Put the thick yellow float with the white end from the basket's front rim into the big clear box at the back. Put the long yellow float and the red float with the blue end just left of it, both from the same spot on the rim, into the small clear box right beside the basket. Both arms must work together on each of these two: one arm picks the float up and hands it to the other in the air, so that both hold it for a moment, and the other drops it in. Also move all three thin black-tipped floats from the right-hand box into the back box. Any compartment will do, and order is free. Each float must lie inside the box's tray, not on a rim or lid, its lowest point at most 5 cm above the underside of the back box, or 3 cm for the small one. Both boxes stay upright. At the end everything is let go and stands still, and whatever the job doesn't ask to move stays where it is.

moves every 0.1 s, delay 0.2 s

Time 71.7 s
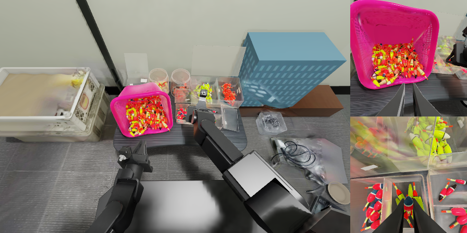C560 R530652346498577564599512489012e573603254 L477631303513522597598486490012e428597198

R497501500
R497501500
R497501500
hold
hold
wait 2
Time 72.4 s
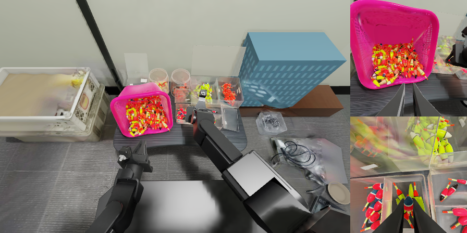C560 R530652346498577563599511489012e572603255 L477631303513522597598486490012e428597198

R500500500500501499511
R500500500500501499511
R499500500500500500508
hold
hold
hold
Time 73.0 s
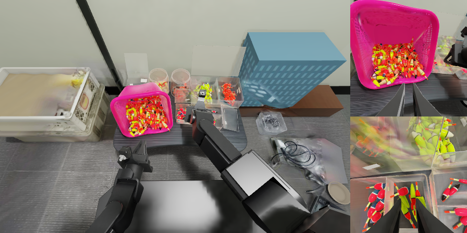C560 R529652346498577563599512489021e572603255 L477631303513522597598486490012e428597198

R502494498500498498500
R502488497499495497500
R502478496498490494500
R511472497498487491500
R515476502498485490495
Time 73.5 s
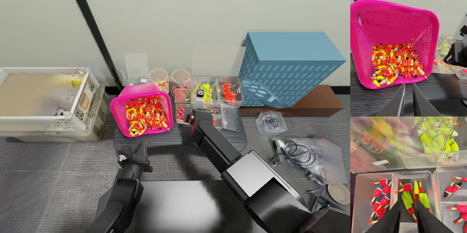C560 R527650344497580560599509494021e573602256 L477631303513522597598486490012e428597198

R515483503498484490495
R516491503497484490500
R518496503496484489500
R519497504496485489500
R518498504496485489500
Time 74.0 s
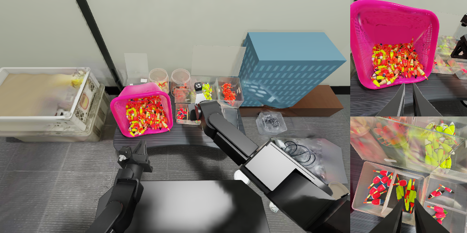C560 R531643344493585553597494522016e586597262 L477631303513522597598486490012e428597198

R519500502495485490500
R519501501494485489500
R522501502494485488500
R521502502494485489500
R521502502494486489500
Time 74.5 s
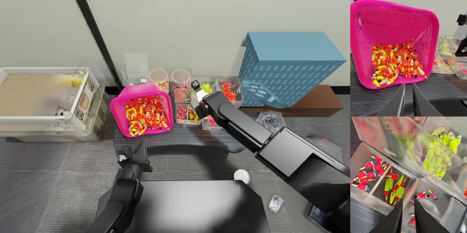C560 R535642345494590544584481550016e595589271 L477631303513522597598486490012e428597198

R522502502494486489500
R521502502494486489500
R522501502495486489500
R522502502494486489500
R523502501494486489500
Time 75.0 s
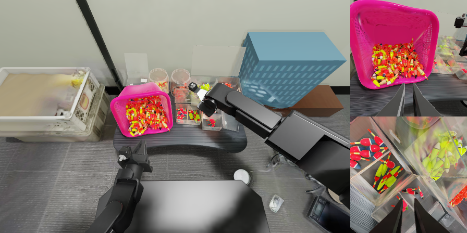C560 R540641346498594534562474574016e600580279 L477631303513522597598486490012e428597198

R523501503495487489500
R523501502494487489500
R522502502494486489500
R522502503494486489500
R522506503495490490500
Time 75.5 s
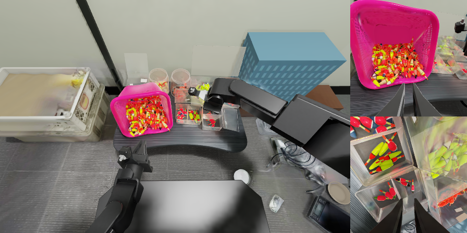C560 R545641346505596527536473590016e602572286 L477631303513522597598486490012e428597198

R521511504497493492500
R515514502498496495500
R511514502499499497500
R506511502
R502509501
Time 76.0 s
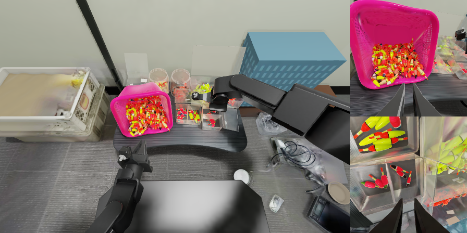C560 R553645348513597522515476596016e600567291 L477631303513522597598486490012e428597198

R499507501
R499508501
R500508501
R500507500
R500504500
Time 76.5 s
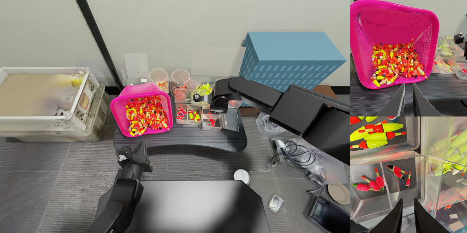C560 R554648349514597522515476596016e599567292 L477631303513522597598486490012e428597198

R499502500
R498502499
R498501499
R498501499
R498501499
R498501499
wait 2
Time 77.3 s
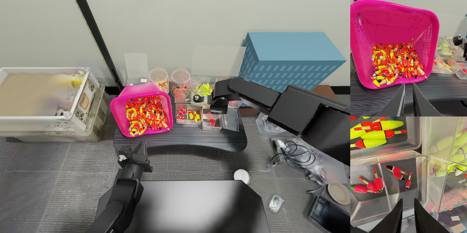C560 R555650349514597521515476596016e598567292 L477631303513522597598486490012e428597198

hold
R500502500
R500504501
R501509502
R503512503
R505514503499500499500
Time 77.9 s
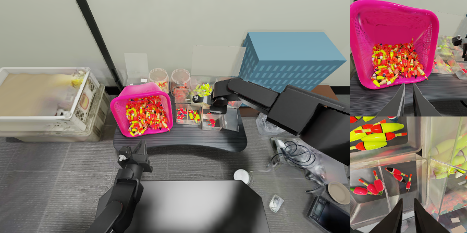C560 R554651349514597522514476596016e598568292 L477631303513522597598486490012e428597198

R505513503
R505508502
R504506503
R503506503
R503507503
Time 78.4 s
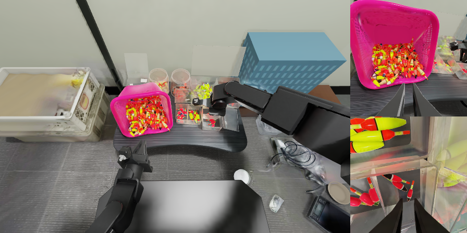C560 R555656350514597521514477596016e594568294 L477631303513522597598486490012e428597198

R502507502
R503507502
R503505502
R503503502
R503502501
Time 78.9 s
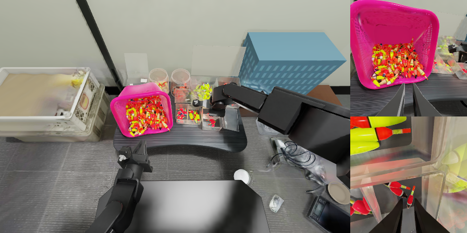C560 R555659351514597521513477596016e592569294 L477631303513522597598486490012e428597198

R503502500
R503502500
R503502500
R503502499
R503502499
R502501499
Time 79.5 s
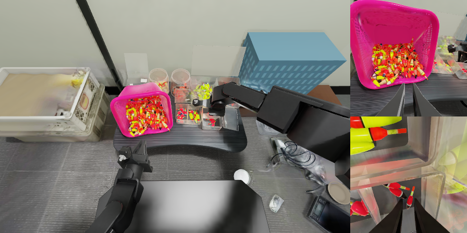C560 R555660352514597521514477596016e591569295 L477631303513522597598486490012e428597198

R502501499
hold
R502501500
R502501500
R502501500
R501501500499500500484
R501501500499500500484
hold
R497500500
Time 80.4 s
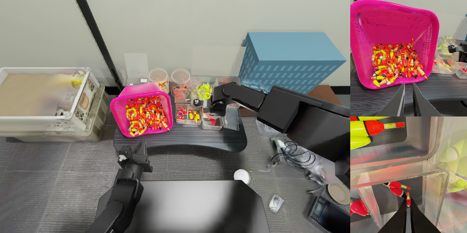C560 R556660352515597521514477596005e591569295 L477631303513522597598486490012e428597198

R497499500
R497498500
R497498500
R496496499
R495494499
R495493499
R497494499
R498496500
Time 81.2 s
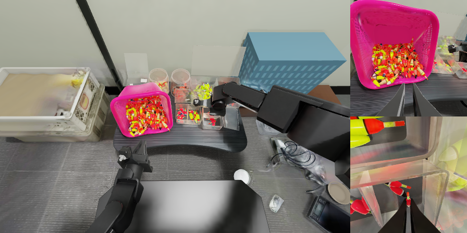C560 R556659352516596521513477596005e591568295 L477631303513522597598486490012e428597198

R500497500
R501498500
R501498500
R502498500
R503498500
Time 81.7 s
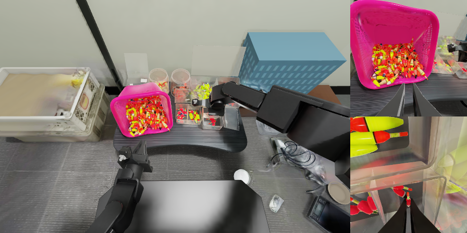C560 R554659351515597521513477597005e591568295 L477631303513522597598486490012e428597198

R504499501
R503500500
hold
hold
R500497499
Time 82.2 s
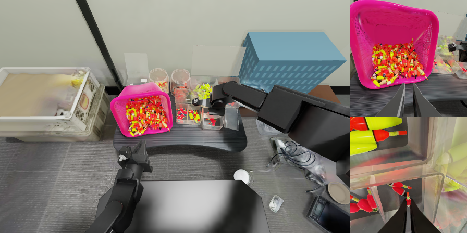C560 R555658352514597521513477596005e592568295 L477631303513522597598486490012e428597198

R500493498
R497483497
R494475495
R494465497503497503496
R496459498505495505496
R508462509506494506496
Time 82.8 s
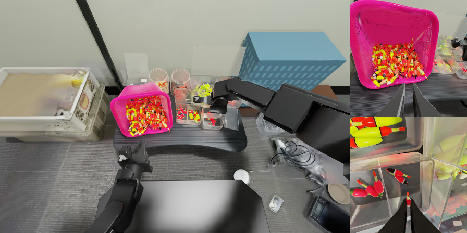C560 R555651350515597520514477596005e597567293 L477631303513522597598486490012e428597198

R516469519506493506496
R523481530506496504496
R526489535506497502496
R528499531504498501496
R531502530504499500496
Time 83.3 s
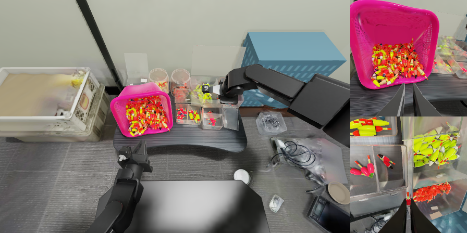C560 R559638356501596529507471595005e607560292 L477631303513522597598486490012e428597198

R532503529503498500496
R530503527502498500496
R524509525502499499496
R515515520502499499496
R503517512
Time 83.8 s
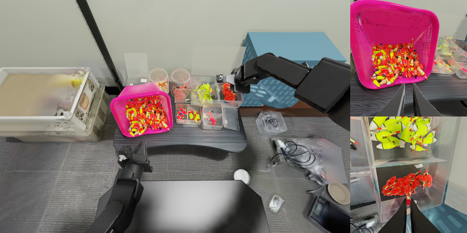C560 R573638370494593535505465594005e606553296 L477631303513522597598486490012e428597198

R498516508
R497513508
R495513506
R494511505
R494509504
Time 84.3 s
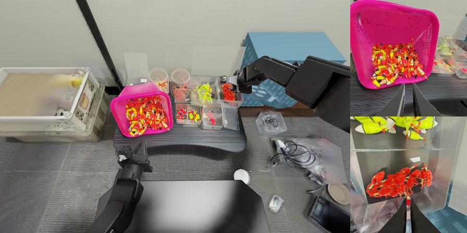C560 R577645375493593536506465593005e599553300 L477631303513522597598486490012e428597198

R494506503
R494506503
R493508503
R492509503
R492507502
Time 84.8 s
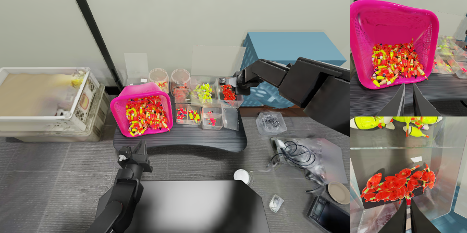C560 R578648376494593536506465593005e595554302 L477631303513522597598486490012e428597198

R494504501
R494502501
R493501501
R493501501500497499496
R492501501500497499496
